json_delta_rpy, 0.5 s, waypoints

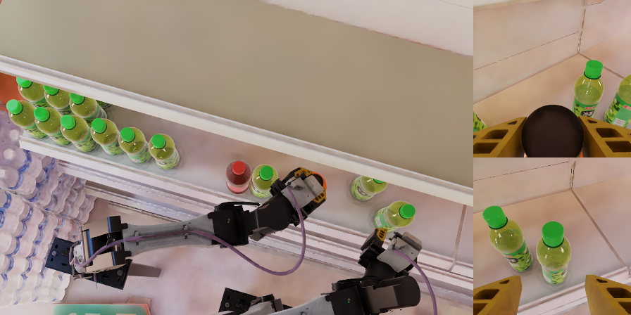R 239 -454 249, 82 -26 -51, -31 -95 -1, 50. L 313 -253 257, 76 -57 -30, -60 -80 0, 39. Camera 56 -145 1495, 21 6 -98, 28 -96 0

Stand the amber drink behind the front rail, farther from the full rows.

{"right": {"position": {"x": 0.0, "y": 0.1, "z": 0.0}}, "left": {"position": {"x": 4.4, "y": -0.2, "z": -28.7}, "rotation": {"roll": -0.3, "pitch": -0.3, "yaw": 1.3}, "grip": 0.00}}
